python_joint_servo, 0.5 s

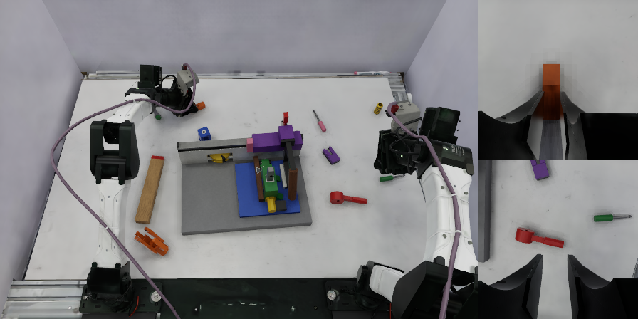R joints -16 67 64 -51 -19 -20, 279 -346 200, 62 15 -77, 18 -98 -4, 27. L joints -4 150 122 -20 46 39, 605 159 26, 42 -75 -50, -88 -48 -1, 17. Camera -168 9 954, 52 0 -86, -1 -100 0
right.servo_j([-0.281, 1.175, 1.121, -0.893, -0.323, -0.353])
right.gripper.move(0.027)
left.servo_j([-0.075, 2.610, 2.127, -0.341, 0.811, 0.675])
left.gripper.move(0.017)

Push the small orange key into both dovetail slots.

right.servo_j([-0.192, 1.246, 1.212, -0.951, -0.485, -0.053])
right.gripper.move(0.040)
left.servo_j([-0.168, 2.310, 1.847, -0.253, 0.709, 0.714])
left.gripper.move(0.000)
